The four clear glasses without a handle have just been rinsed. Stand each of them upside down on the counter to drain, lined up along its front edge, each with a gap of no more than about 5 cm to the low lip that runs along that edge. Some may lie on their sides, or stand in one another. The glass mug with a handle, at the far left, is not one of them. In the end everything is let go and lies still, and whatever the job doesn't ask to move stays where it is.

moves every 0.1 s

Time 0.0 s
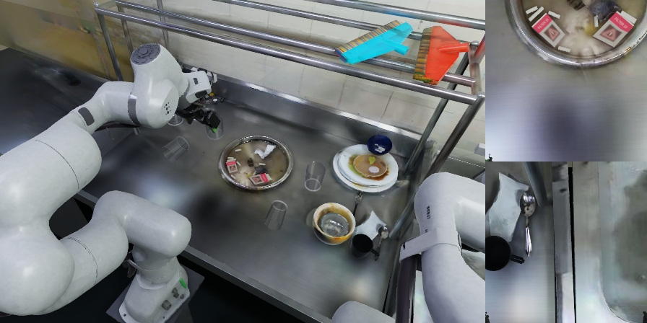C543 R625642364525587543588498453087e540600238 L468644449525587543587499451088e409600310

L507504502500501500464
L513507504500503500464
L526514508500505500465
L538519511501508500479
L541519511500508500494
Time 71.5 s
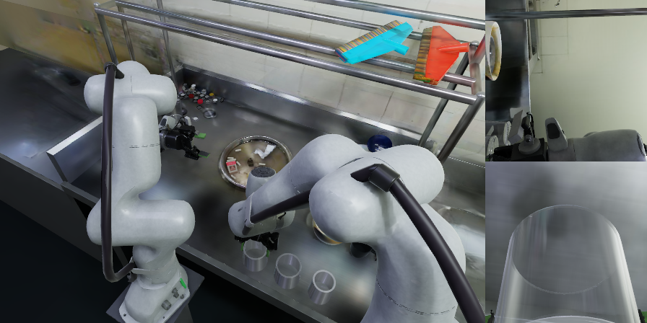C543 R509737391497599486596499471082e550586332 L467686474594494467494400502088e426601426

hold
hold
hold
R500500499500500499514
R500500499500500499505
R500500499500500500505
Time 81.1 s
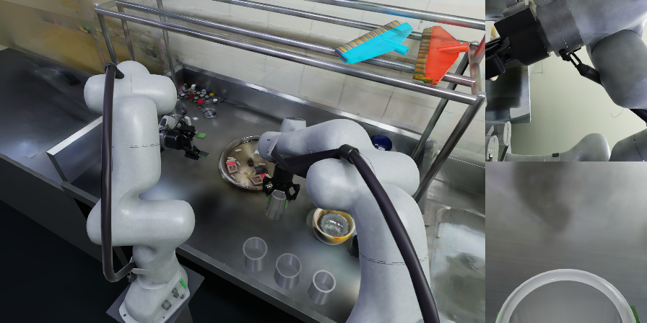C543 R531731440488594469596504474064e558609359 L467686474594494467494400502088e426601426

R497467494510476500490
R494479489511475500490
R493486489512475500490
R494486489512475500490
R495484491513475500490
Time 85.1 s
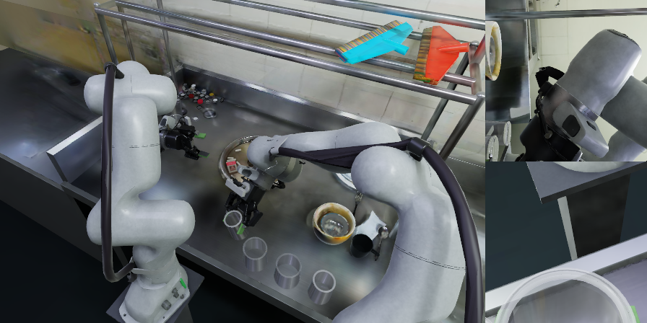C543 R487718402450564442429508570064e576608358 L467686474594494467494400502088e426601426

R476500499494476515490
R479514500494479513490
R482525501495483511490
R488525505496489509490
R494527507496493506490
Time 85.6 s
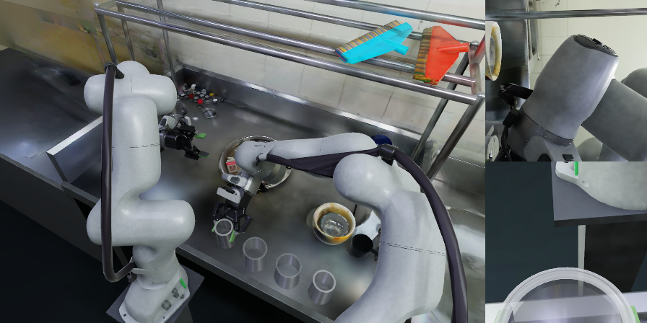C543 R479725397457555429414500552064e572622367 L467686474594494467494400502088e426601426

R500525509497496504490
R503521510498497502490
R503517510
R502514510
R502508510
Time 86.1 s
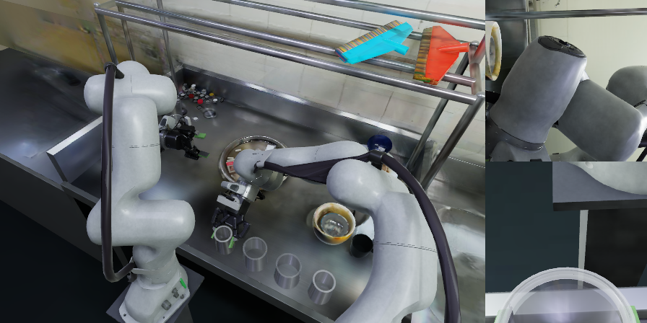C543 R478733397458553427413499549064e571629370 L467686474594494467494400502088e426601426

R502507510
R503507510
R503509510
R503510510
R502511510
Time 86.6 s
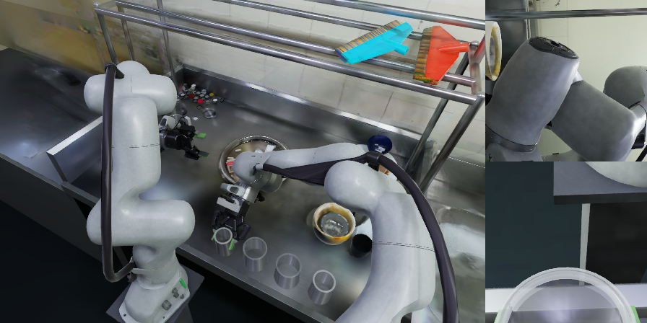C543 R478736396458553426413499549064e570631370 L467686474594494467494400502088e426601426

R502509511
R502507511
R502504511
R502503511
R502502511
R502502511
R502502511
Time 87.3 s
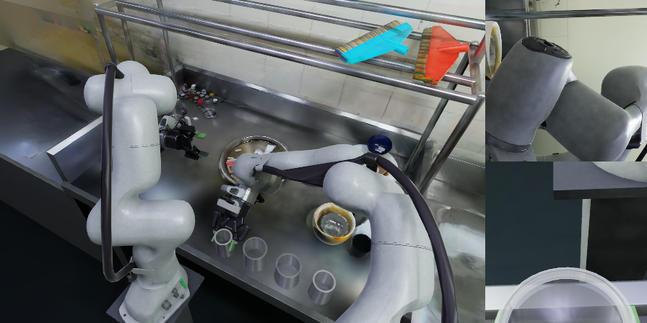C543 R478737397458553426413499549064e570632371 L467686474594494467494400502088e426601426

R502502511
R502502509
R501500506
R501499502
hold
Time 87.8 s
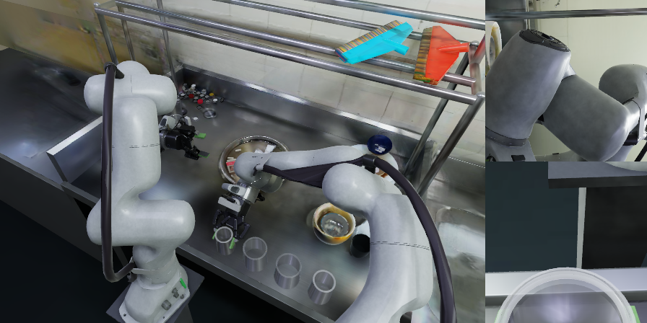C543 R479738399458553427413499549064e569634371 L467686474594494467494400502088e426601426

hold
hold
hold
hold
hold
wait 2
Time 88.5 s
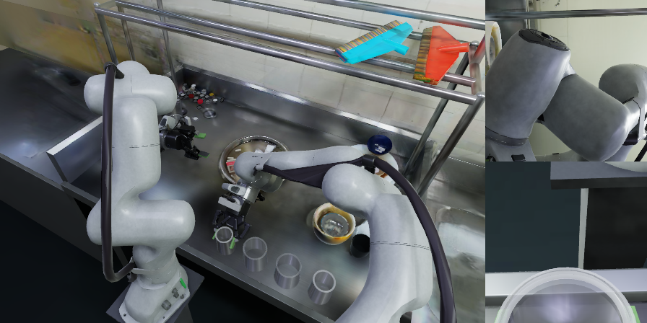C543 R479738399458553426413499549064e569635371 L467686474594494467494400502088e426601426

hold
R499499500499500500514
R499499500499501500514
R499500500500501500514
R499500500500501500510
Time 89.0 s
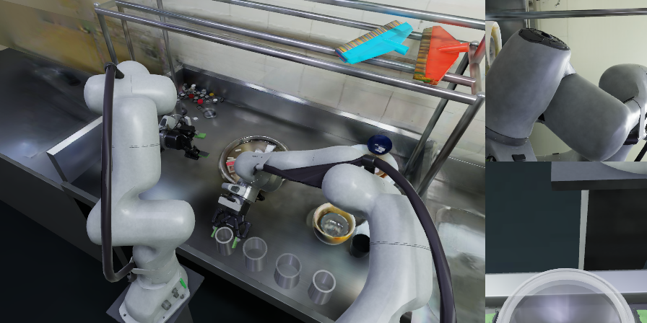C543 R479738399458552426412499548078e569635371 L467686474594494467494400502088e426601426

hold
hold
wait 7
R502494503
R504487506
R508470513
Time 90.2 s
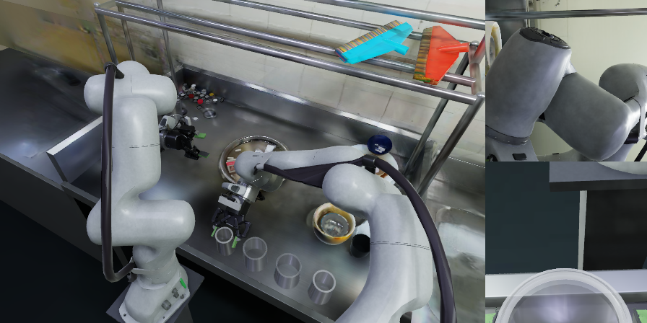C543 R479737399458552426413499549078e570635371 L467686474594494467494400502088e426601426

R513454519
R525439523500499500510
R536430526500499499510
R543433523500499499509
R545438520
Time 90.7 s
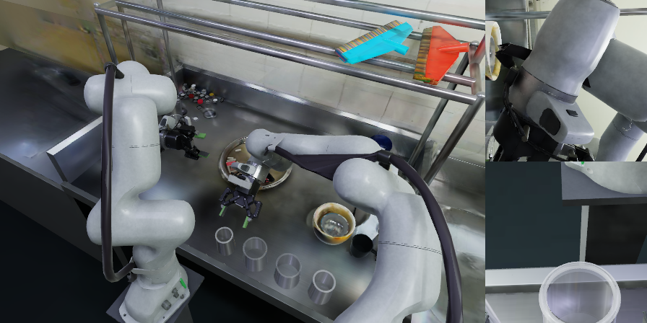C543 R489718409458553426413499549087e574628369 L467686474594494467494400502088e426601426

R536452513
R526463507
R512477501
R503485498
R498489496
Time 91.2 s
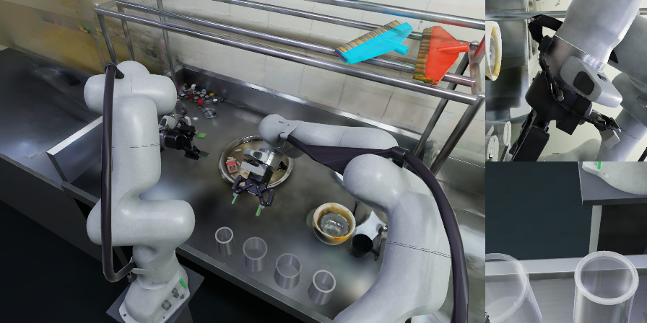C543 R498710413458553427413500550087e578623367 L467686474594494467494400502088e426601426

R497490496
R497490496
R497490496
R497490496
R498491497
R499493499
R500496500
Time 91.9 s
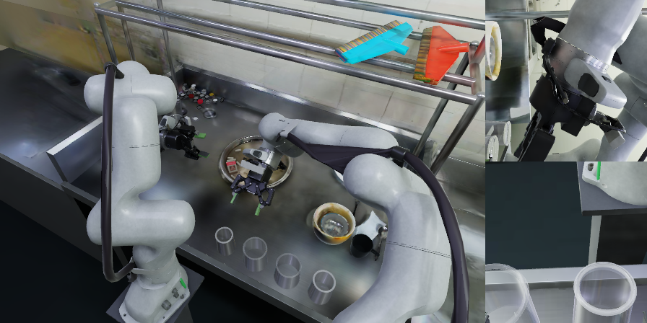C543 R497707412457552426413499550087e578623367 L467686474594494467494400502088e426601426

hold
hold
hold
R501502500
R501502500
hold
